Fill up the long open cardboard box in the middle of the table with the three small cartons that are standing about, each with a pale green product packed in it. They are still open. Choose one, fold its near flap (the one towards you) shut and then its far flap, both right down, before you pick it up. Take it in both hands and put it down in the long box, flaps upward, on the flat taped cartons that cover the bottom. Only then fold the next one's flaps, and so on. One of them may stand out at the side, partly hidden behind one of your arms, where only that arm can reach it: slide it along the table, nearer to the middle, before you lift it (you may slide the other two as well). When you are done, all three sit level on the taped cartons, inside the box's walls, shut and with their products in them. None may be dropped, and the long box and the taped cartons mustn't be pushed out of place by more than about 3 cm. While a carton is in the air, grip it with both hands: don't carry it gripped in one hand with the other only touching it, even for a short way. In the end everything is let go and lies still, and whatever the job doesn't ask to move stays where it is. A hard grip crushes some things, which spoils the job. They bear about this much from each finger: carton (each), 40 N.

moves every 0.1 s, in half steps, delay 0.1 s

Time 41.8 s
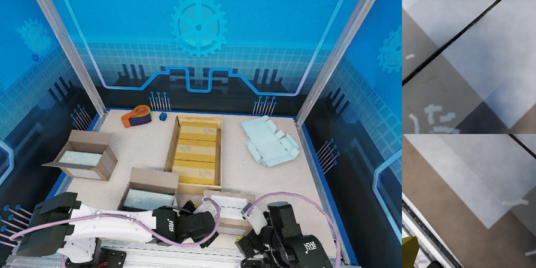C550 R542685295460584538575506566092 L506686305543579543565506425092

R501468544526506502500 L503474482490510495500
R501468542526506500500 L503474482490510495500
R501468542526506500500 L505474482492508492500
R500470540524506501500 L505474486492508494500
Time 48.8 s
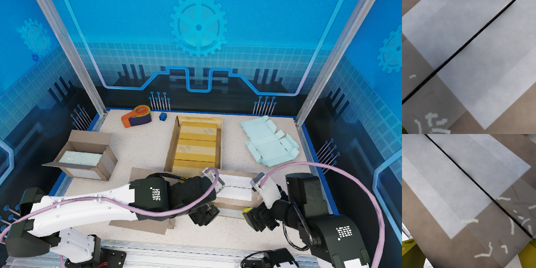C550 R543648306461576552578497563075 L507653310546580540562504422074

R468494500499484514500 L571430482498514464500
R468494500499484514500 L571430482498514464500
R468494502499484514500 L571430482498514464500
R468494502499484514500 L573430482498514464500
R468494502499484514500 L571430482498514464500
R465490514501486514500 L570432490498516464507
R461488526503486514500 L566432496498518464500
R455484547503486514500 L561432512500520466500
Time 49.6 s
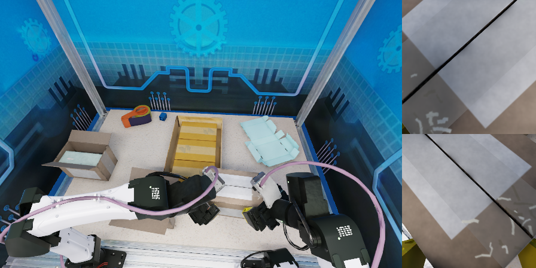C550 R543648306461576552578498562075 L507652311546579540562503421073

R448480563507486514500 L556432527500520466500
R443472584509486513507 L551428545502522468500
R440464598511486515500 L547424555502522468500
R447462581513486515500 L554422539504522466500
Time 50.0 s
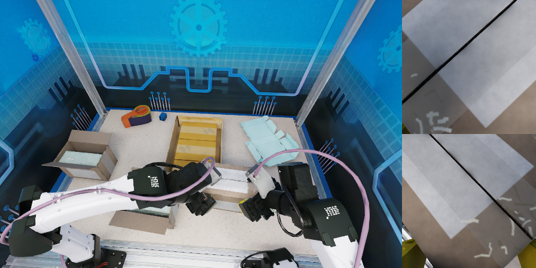C550 R540649313461579548577499563074 L504653318545581538561503421073

R445460583515486515500 L555422541506522466500
R443462586515488515507 L553426545504524468500
R443456588517488515500 L553428547504524470507
R440456596517488515500 L549430557504524472500
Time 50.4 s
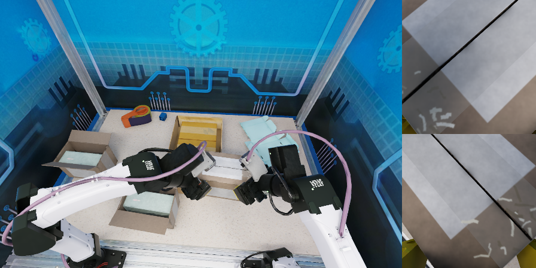C550 R537648324461579546577501564072 L500650329546580539561503421071

R438462598513490513500 L545440557504524474500
R437464590513490513500 L547444551502524474500
R431466592515490513500 L541448554502524474500
R429470592515492513500 L537452556504524474500
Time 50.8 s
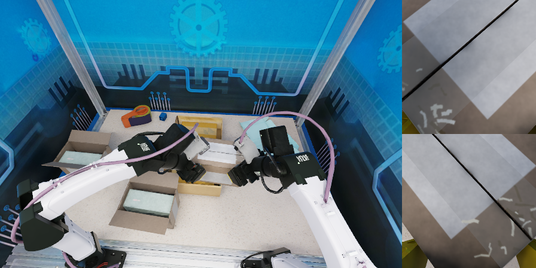C550 R533645336460579546576501565072 L496647341546579540562503422070

R427470590515492513500 L537454552504524474500
R417478587515492513500 L527462550505524476500
R409484586517492513507 L521468549507524476500
R408486578517492513500 L521472543507524476500
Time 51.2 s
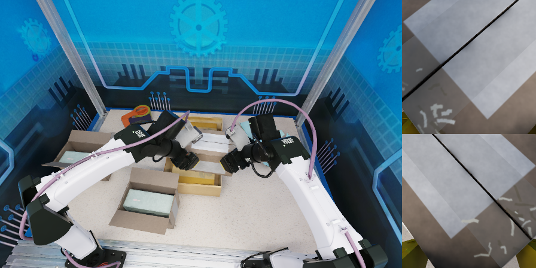C550 R528645346459579546576501565071 L491647350546579540562503422070

R406496576515490513500 L521484543507522476500
R406504574513490511500 L521496543505522476500
R410508569513488511500 L522502541505522476500
R421504581513488509500 L529500554503522478500
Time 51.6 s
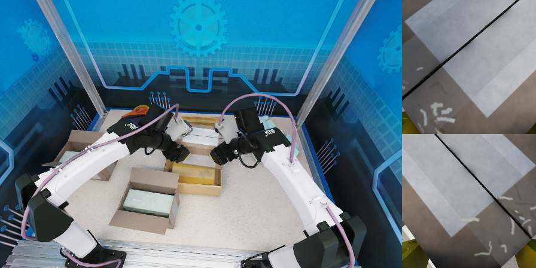C550 R519648355458579545574502567070 L482649359545580541564503423070

R431498590513488509507 L540496568503522478500
R439492586513490509500 L548490567503522480507
R449490587513490509500 L556476569507522478500
R455488583513490509507 L562462562509524475500
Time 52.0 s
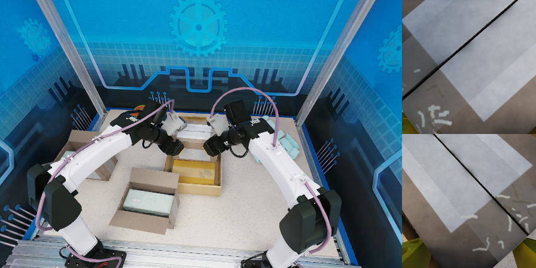C550 R514651365458580544574502568068 L477655369542582539566502425069

R459490579511488509500 L563458556509524475500
R458498563509488510500 L565466542505524476507
R459506547504488508500 L564474526503524478500
R460510536502488508500 L565478516501524478500
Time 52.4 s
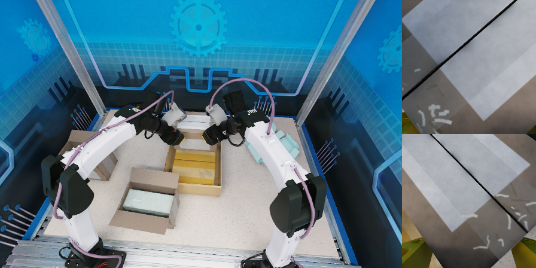C550 R514649377458578547574499567066 L476654381542580542566504425067

R460510532502488508500 L565476512501524478500
R460508530503488510500 L565476510501524478500
R460508528503488510500 L564476506501522478500
R458508527503488510500 L562476506501522478500
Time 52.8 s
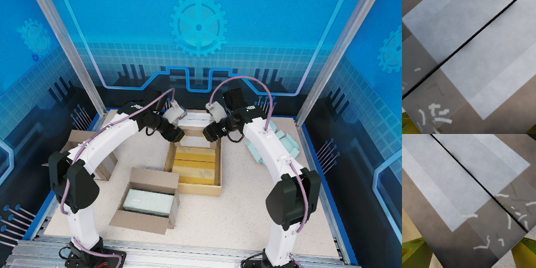C550 R514650381459578547574499567066 L476655385542580542567504425066

R458510527503488510500 L562476506501522478500
R460510526505490510500 L562478506501522478500
R459508520503490510507 L564476500501522478500
R459508514503490510500 L564474494501522478500
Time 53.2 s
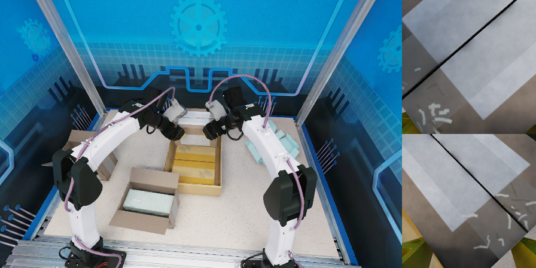C550 R514651384459578547574499567066 L476656387542580542567504426066

R457504513505488510500 L562472492503522478500
R457504511505488510500 L562472492503522478507
R459504510505488510500 L562472492503522478500
R459504510505488510500 L562472492503522478500
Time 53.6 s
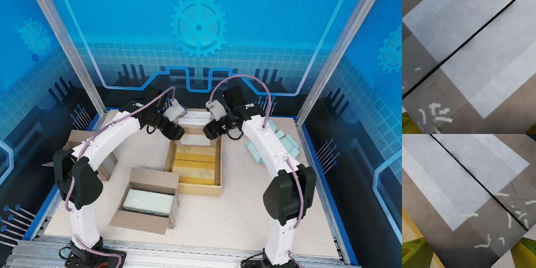C550 R514651384459578547574499567065 L476656388542580542567504426065

R459504510505490510500 L562472490503522478500
R459502510505488510500 L562470490503522478500
R459502510505488510500 L562470490503522478500
R454510509509488512500 L564478490507520476500
R450518507513486511500 L563484488510516473500
R450540501511484511500 L563506478510516473500
R449546491511484511500 L562512468510516473500
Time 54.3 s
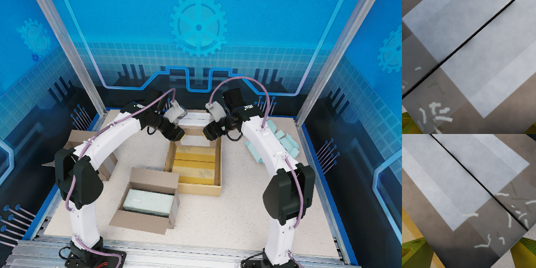C550 R514655385459579546574500567065 L476660388542581541567503426065

R451530491513484513500 L562494470512516473500
R456510497519486513500 L565474478514518473507
R454496499519486515507 L567476482513518475500
R456502499517486513500 L569486482509518475500
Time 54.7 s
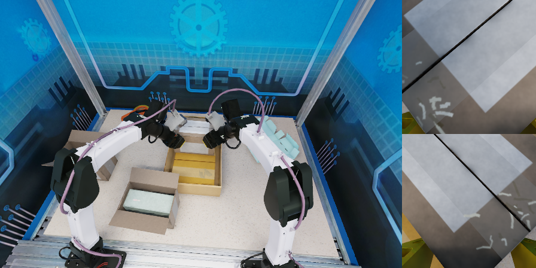C550 R514665383459580544574501568064 L475668386542581542568503426063

R458510499513486511500 L571494482509518477500
R460520498511486511500 L571502482507518478500
R464526496509486510500 L569510480503518480500
R467532492504488508500 L565518478499518482500
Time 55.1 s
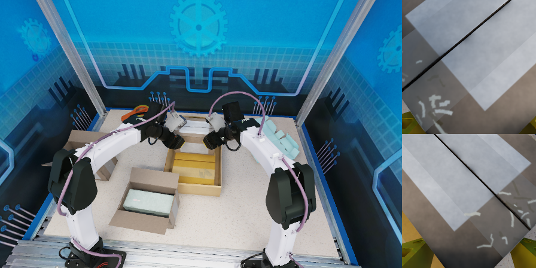C550 R514666384458577547574499568064 L476669386543579544568504427062

R469538490500490506500 L563524476497516484500
R471542488496490504500 L560530472493516486500
R473546486494490502500 L556534471491516488500
R477552483492492502500 L554540469489516489500
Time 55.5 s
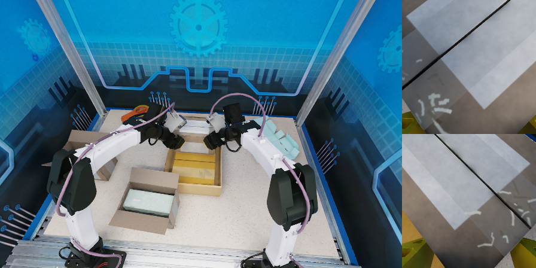C550 R514666384457575550574498568063 L476669387544577546568505427062

R479556481490492501500 L552544469489516491500
R479558481488492501500 L552546467487514491500
R479558479488492501500 L552546467487516491500
R479558479488492501500 L552546467487516491500
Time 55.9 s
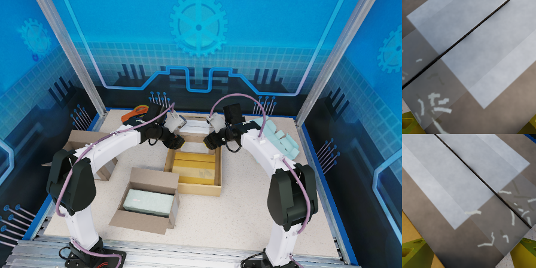C550 R514666384457575550573497568063 L476669387544577547568505427062

R479558479488492501500 L552546467487516491500
R479556479488492499500 L552546467486516493500
R479556479488492499500 L552546465486516493500
R479556479488492499500 L552544465486516493500
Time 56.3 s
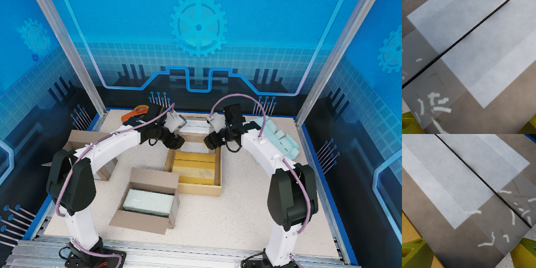C550 R514667385456575550574497568063 L476669387544576547568505427062

R479556479488492499500 L552544465486516493500
R479556479488492499500 L552544465486516493500
R489544483490494499514 L533536474490512495514
R501534486494496500506 L513528481494508496506
R513522489498500498511 L493518490496504498510
R526510496502504498506 L472504500500498500506
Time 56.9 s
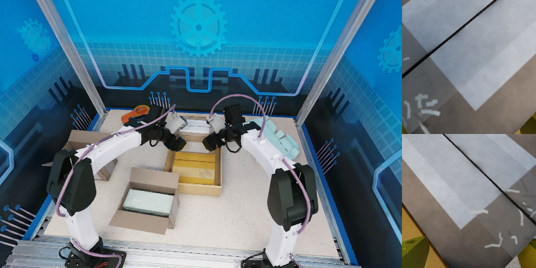C550 R513667384454574549572499569074 L477670386544577546568505426073

R519508491506518498506 L457488493500498500520
R513508487512532497500 L447474481502500498515
R509504483514548495500 L447468457498510496508
R503490490518556493500 L458470434492522496500
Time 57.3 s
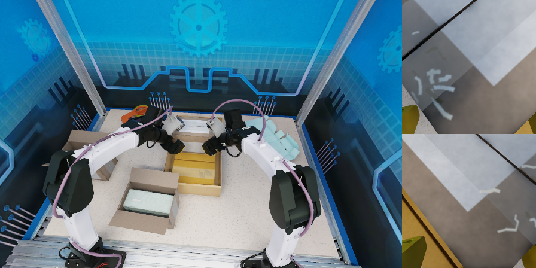C550 R514671380456575549574500567079 L472670385543577547568506427092

R504480494522562493506 L471484420482532497500
R514480493522568495506 L473504409474536500500
R513484485522570501507 L468510406468538500500
R513488479522570505500 L462502404464538500500
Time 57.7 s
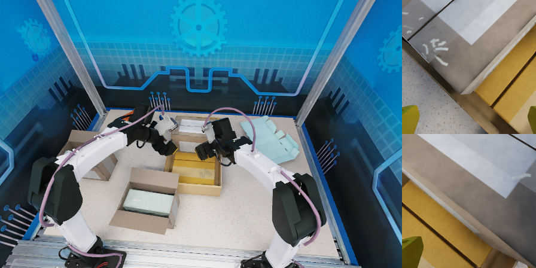C550 R509671375468573560586495551085 L468666378550577539559504419092

R503496484525570509506 L460488402466538498500
R494498492527570510500 L462470404468538496500
R479496509529570510500 L464454404471540492500
R471496522531570508500 L464448400473542492500
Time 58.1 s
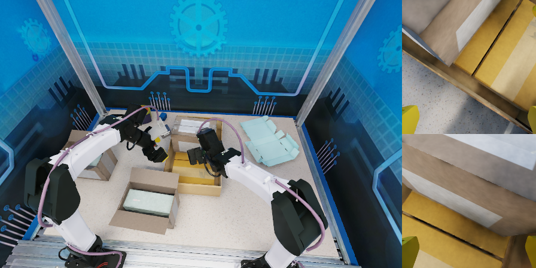C550 R503671370480568571595496530091 L462667369553582520545493411092

R468508542530572506500 L462458396475542491500
R465510556530572506500 L460468392477542491500
R487500551528560504500 L471474410482532493500
R518488565526548502500 L475488411480532493500
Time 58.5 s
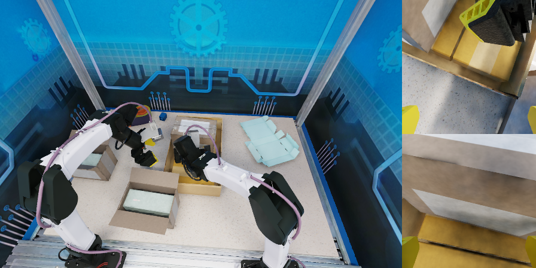C550 R491674373494562578600499508091 L456663360556583505528487405092

R543480580522538501500 L477500411480534493500
R543480576518530499500 L479504423480526493500
R549492585514526495500 L477518419474528494500
R549500585512522493500 L479528415470528494500
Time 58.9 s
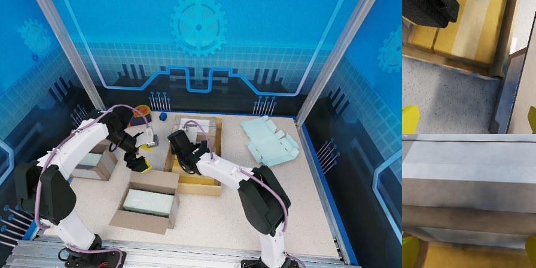C550 R490671380499557582600502499091 L453663355556583497515486402092

R540504572510518491500 L483524423470524494500
R538508566508516492500 L486526429468520494500
R536508562508514492500 L488526435465518492500
R534508560508514492500 L488530437464516494500
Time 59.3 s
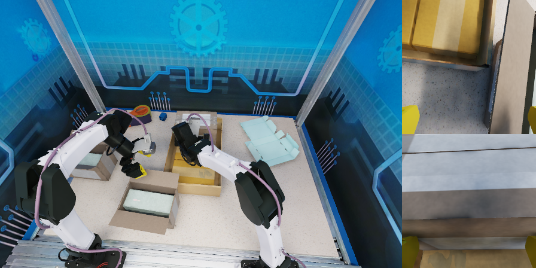C550 R493670391502555583600503495091 L450666349554583488502484401092

R535510554506512492500 L488532439462514494500
R533512542506512492500 L491522444466510494500
R532512536504512492500 L491516444466508496500
R532514532504514492500 L491514442466508496500
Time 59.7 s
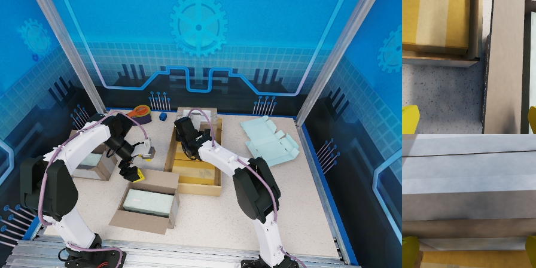C550 R494670397502555584600503496091 L449670346553582480494481402092

R532514532504514492500 L488516441464508496500
R532516530504514492500 L488518441462508498500
R534518530502514492500 L486518441462508498500
R534518530502514492500 L486516439464508500500
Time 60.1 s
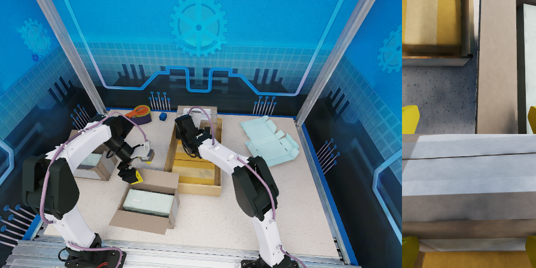C550 R494669399502554584600504496091 L448672344552582476488479403092

R534518526501514490500 L487512443466506500500
R535520520501514490500 L489508447466502500500
R535520514501514490500 L489506453466500500500
R533520512501514490500 L489506453466498502500
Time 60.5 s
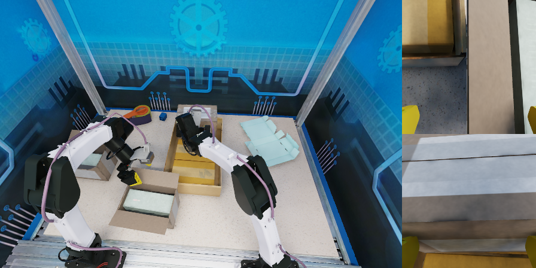C550 R494669401501554584600504496091 L448673343552581473484478404092

R533520512501514490500 L489504455468498502500
R533520512501514490500 L489502455468498502500
R533520512501514490500 L491502456470498502500
R529514510502514492500 L496498462476498501500
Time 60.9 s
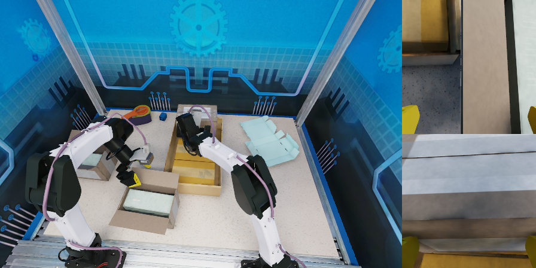C550 R495670402502554584600503495091 L447674341551580468484473405092

R522506507502512494500 L498494470482498499500
R514498503504508496500 L501490480488498499500
R508494502 L501492488492498498500
R504494502 L502494494
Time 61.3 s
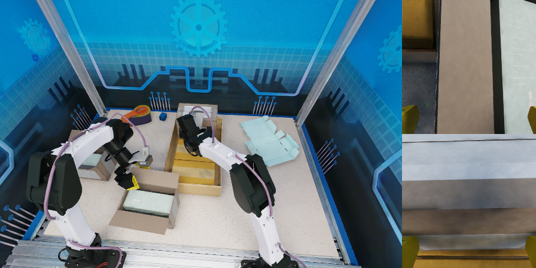C550 R498672403508554584600500491091 L446674337551577462485465408092

R500494500
R498496500
R498496500 L502500504
R498496500 L500500504
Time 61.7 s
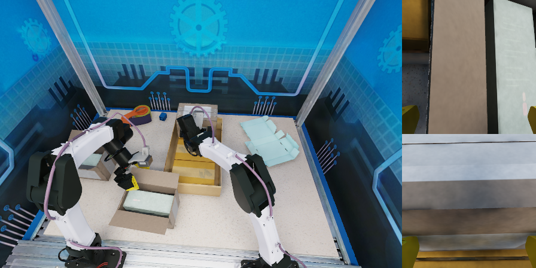C550 R498672403509553584599499490091 L447674336551576461485463408092

R498496500 L500500504
R498496500 L500500504
R498496500 L500500504
R498496500 L500500504
L500500504
L500500504
L500500504
L500500504
L500500504
L500500504
R496498494
R496496492 L500500504504500500500
R493494484
R491492477 L500500502
R488488467500498502500
R488484459 L500498502506500500500
R483470447 L500498502506500500500
